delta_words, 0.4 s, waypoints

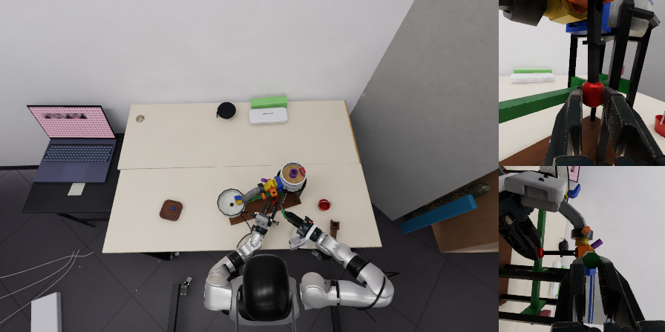R 123 893 238, -78 10 62, -10 -99 4, 13. L 88 991 316, 43 -26 86, 88 -10 -47, 19. Camera 1116, -1 90 44, 100 1 0

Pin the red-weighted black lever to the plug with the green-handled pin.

R down 1 tipaway 0 close 13 L left 1 up 3 tipaway 0 close 3
